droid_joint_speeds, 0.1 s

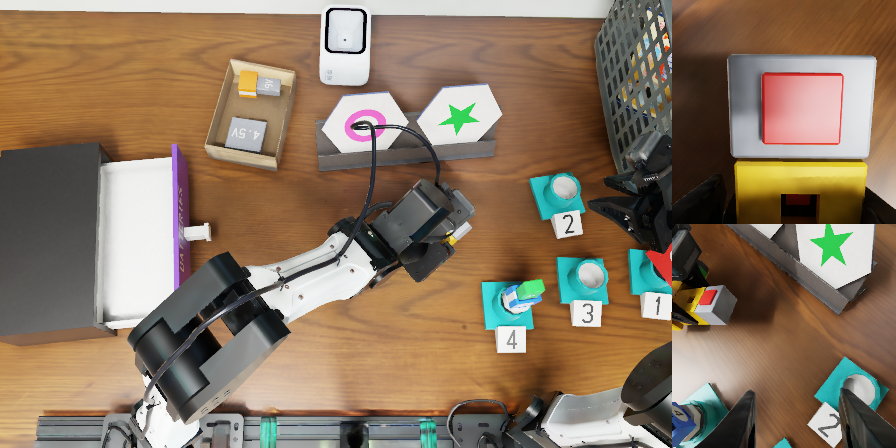R joints -39 96 82 -78 -48 -90, 306 -333 219, 45 59 -67, 79 -62 -1, 37. L joints -51 112 67 -7 6 -1, 294 -131 62, 31 -53 -79, -80 -59 8, 52. Camera 26 34 900, 33 -2 -94, 0 -100 2

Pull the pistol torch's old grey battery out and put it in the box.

[0.00, 0.00, 0.00, 0.00, 0.00, 0.00, 0.62, 0.21, -0.37, -0.76, 0.87, 0.50, 0.34, 0.88]
